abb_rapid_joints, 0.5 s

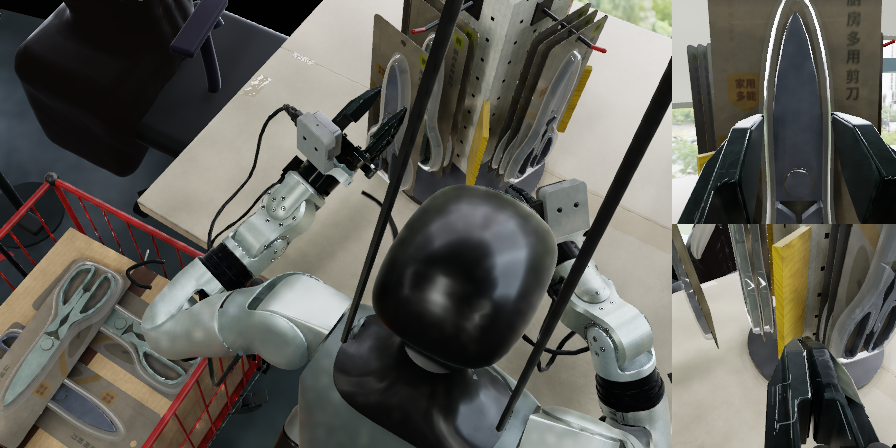R joints -38 -28 13 -41 58 59 -12, 295 21 175, 63 76 -18, 77 -64 -2, 0. L joints 12 50 14 -37 -53 -13 0, 279 192 253, 85 -30 44, -32 -95 -1, 37. Camera -213 -34 870, 44 27 -86, 52 -86 0
T_ROB_R: MoveAbsJ [-37.8,-28.0,13.4,-41.4,58.2,58.8,-11.9], vmax, fine, tool0;
T_ROB_R: g_MoveTo 0.0;
T_ROB_L: MoveAbsJ [12.1,50.2,14.1,-36.6,-52.8,-13.4,0.3], vmax, fine, tool0;
T_ROB_L: g_MoveTo 36.9;

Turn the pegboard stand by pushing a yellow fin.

T_ROB_L: MoveAbsJ [6.8,50.9,11.6,-32.8,-52.7,-12.4,0.6], vmax, fine, tool0;
T_ROB_L: g_MoveTo 0.0;
